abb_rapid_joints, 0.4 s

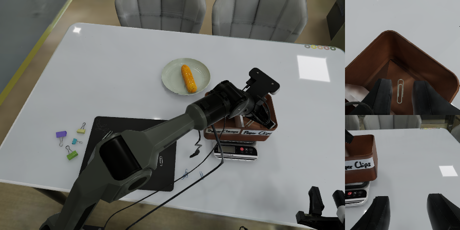R joints -1 14 -8 -9 17 10, 191 -289 177, 95 0 -32, 1 -100 3, 36. L joints -48 126 -117 -2 42 -1, 418 -136 161, 48 -48 -74, -71 -70 -1, 18. Camera 4 35 733, 52 9 -85, 18 -98 0
T_ROB_R: MoveAbsJ [-0.7,13.7,-8.4,-8.9,17.5,9.6], vmax, fine, tool0;
T_ROB_R: g_MoveTo 35.8;
T_ROB_L: MoveAbsJ [-48.3,126.0,-116.9,-1.8,41.7,-0.5], vmax, fine, tool0;
T_ROB_L: g_MoveTo 18.1;

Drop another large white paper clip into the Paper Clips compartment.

T_ROB_R: g_MoveTo 35.9;
T_ROB_L: MoveAbsJ [-48.5,122.8,-116.3,-2.8,36.3,0.6], vmax, fine, tool0;
T_ROB_L: g_MoveTo 16.0;
